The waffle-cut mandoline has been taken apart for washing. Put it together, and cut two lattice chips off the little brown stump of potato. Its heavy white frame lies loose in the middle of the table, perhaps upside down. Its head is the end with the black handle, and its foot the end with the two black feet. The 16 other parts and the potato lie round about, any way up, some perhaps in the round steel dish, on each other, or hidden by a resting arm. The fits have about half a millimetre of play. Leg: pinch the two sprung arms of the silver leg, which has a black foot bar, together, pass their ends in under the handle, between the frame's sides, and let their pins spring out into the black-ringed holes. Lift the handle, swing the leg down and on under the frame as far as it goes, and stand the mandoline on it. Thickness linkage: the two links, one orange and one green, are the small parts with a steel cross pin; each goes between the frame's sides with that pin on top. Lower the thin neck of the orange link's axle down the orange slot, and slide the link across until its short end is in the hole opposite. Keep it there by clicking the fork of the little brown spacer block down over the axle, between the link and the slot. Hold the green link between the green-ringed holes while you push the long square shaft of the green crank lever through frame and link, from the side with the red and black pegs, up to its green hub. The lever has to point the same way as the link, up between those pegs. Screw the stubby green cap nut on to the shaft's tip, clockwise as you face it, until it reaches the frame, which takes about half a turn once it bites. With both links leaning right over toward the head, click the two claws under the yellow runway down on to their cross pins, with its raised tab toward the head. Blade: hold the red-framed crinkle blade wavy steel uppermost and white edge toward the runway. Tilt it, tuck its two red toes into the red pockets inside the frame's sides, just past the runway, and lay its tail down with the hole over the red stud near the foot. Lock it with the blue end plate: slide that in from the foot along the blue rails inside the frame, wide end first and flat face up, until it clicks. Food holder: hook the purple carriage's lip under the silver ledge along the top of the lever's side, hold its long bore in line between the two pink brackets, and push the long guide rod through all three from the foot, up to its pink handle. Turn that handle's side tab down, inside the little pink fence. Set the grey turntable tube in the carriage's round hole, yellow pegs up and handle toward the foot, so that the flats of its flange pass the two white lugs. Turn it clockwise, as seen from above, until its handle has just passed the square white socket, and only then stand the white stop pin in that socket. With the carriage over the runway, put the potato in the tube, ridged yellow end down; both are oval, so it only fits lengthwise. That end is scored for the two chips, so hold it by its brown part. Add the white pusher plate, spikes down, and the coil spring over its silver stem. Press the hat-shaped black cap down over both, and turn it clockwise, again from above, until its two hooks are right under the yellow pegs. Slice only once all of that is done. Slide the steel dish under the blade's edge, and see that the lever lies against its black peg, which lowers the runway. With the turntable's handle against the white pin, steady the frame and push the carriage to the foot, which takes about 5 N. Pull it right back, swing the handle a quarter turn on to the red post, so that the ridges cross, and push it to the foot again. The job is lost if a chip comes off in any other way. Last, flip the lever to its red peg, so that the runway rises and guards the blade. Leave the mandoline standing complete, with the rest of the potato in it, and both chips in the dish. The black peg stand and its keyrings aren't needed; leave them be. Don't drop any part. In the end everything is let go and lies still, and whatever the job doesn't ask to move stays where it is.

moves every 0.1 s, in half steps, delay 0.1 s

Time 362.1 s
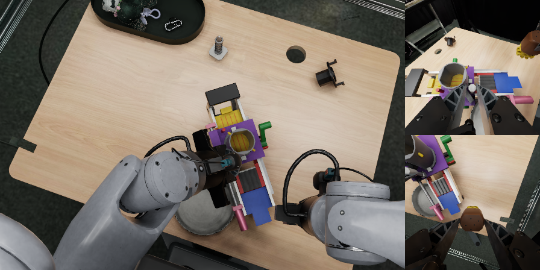C573 R548699270499599512600502492045e609589239 L517702297557576533530518406018e434650214

L483480487
L482480485
R497474505 L477462489
R494448508500498500490 L470444494
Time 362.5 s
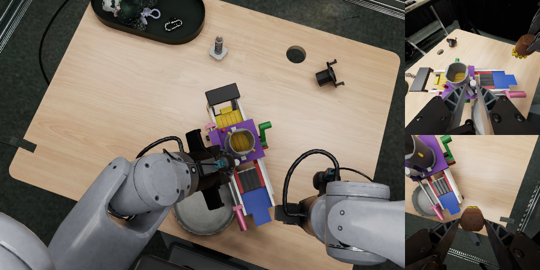C573 R548698269499599511600502492045e609589240 L514697295557576533530518406018e431649213

R482440529504494501490 L468450523
R473446543504492501490 L468466548500498498500
R471454543504490499490 L470472560
R468464548506488499490 L475486563500496498500
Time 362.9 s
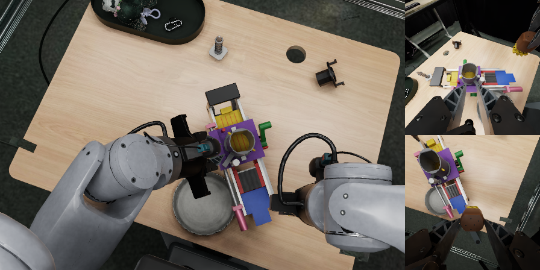C573 R543686275498599512600503496045e608584242 L507688302557575532531516406018e428650218

R464470551506488499490 L478498568497494497500
R462472551506488499490 L479504572497494497500
R460476552506488499490 L483506571497494497500
R459480554504488499490 L486508573497494495500
